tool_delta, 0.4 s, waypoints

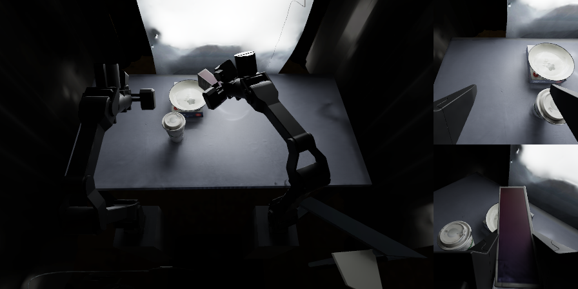R 8 641 598, -57 55 61, 72 -1 69, 27. L -271 632 534, -2 68 73, 100 0 2, 85. Camera 906, 2 87 49, 100 -2 0

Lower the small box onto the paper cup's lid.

R495611451476501516491
